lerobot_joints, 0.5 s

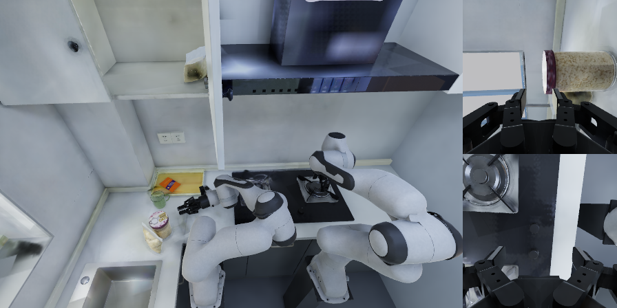R joints 1 -41 0 -155 -1 112 44, 321 -303 294, -2 -1 -100, -100 -4 2, 85. L joints 81 -60 -111 -151 12 115 -83, 282 440 167, -33 94 -7, 2 -7 -100, 36. Camera -384 201 1193, 73 -4 -68, -5 -100 0
{"right_j1.pos": 1.0, "right_j2.pos": -41.3, "right_j3.pos": 0.3, "right_j4.pos": -154.5, "right_j5.pos": -0.8, "right_j6.pos": 112.0, "right_j7.pos": 44.1, "right_grip.pos": 100, "left_j1.pos": 81.4, "left_j2.pos": -60.3, "left_j3.pos": -111.2, "left_j4.pos": -151.5, "left_j5.pos": 11.5, "left_j6.pos": 115.1, "left_j7.pos": -82.6, "left_grip.pos": 42}

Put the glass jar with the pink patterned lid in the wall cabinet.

{"right_j1.pos": 1.0, "right_j2.pos": -41.3, "right_j3.pos": 0.3, "right_j4.pos": -154.5, "right_j5.pos": -0.8, "right_j6.pos": 112.0, "right_j7.pos": 44.1, "right_grip.pos": 100, "left_j1.pos": 86.0, "left_j2.pos": -64.1, "left_j3.pos": -116.6, "left_j4.pos": -148.1, "left_j5.pos": 11.2, "left_j6.pos": 114.7, "left_j7.pos": -85.2, "left_grip.pos": 42}
